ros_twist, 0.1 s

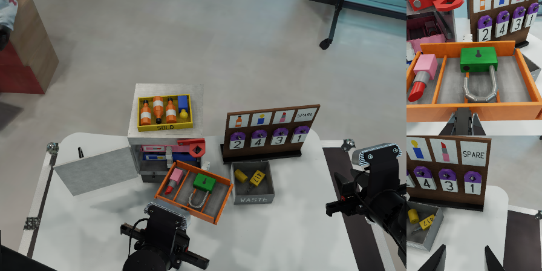R 272 -301 202, 84 18 -51, 21 -98 0, 32. L 225 20 149, 85 -42 -32, -44 -90 2, 12. Camera -28 -5 780, 57 -3 -82, -4 -100 1

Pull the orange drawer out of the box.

right_twist: {linear: {x: 0.000, y: 0.000, z: 0.000}, angular: {x: 0.00, y: 0.00, z: 0.00}}
right_gripper: {position: 0.030}
left_twist: {linear: {x: 0.009, y: -0.062, z: -0.038}, angular: {x: 0.02, y: -0.03, z: -0.73}}
left_gripper: {position: 0.000}
